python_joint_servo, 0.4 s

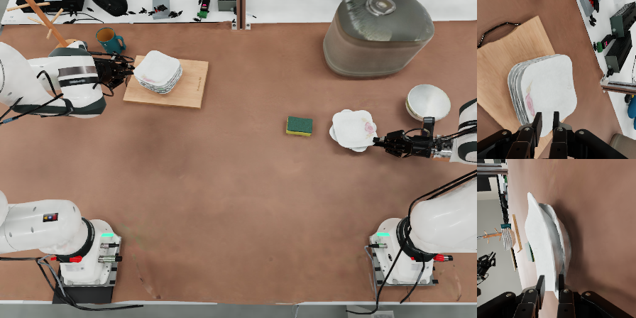R joints -5 23 -27 -152 79 102 -77, 349 -501 57, 31 85 -42, -27 -34 -90, 20. L joints 8 4 -20 -137 -105 163 36, 580 409 191, 60 -43 -68, 53 -43 73, 18. Camera -92 7 1032, 36 1 -93, 0 -100 -1
right.servo_j([-0.095, 0.403, -0.467, -2.656, 1.378, 1.785, -1.343])
right.gripper.move(0.020)
left.servo_j([0.136, 0.070, -0.348, -2.391, -1.830, 2.847, 0.634])
left.gripper.move(0.018)

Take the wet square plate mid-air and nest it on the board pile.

right.servo_j([-0.097, 0.433, -0.449, -2.643, 1.412, 1.784, -1.362])
right.gripper.move(0.018)
